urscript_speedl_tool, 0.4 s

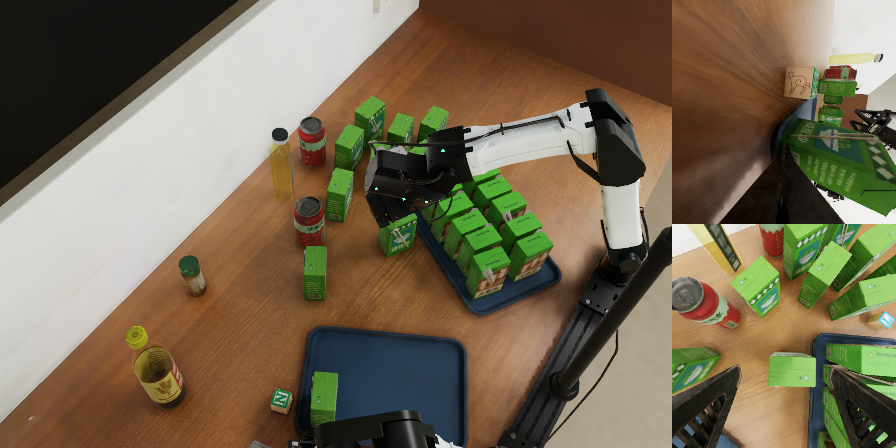R 111 951 724, -22 86 46, 88 -3 48, 89. L -41 1082 326, 7 46 89, 5 -89 46, 0. Camera 1101, 0 82 58, 100 0 0

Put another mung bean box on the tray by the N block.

speedl(in_tool([-0.022, 0.005, 0.039, -0.01, -0.01, -0.01]), a=5) # right
rq_move(26) # right
speedl(in_tool([0.000, 0.000, 0.000, 0.00, 0.00, 0.00]), a=5) # left
rq_move(255) # left
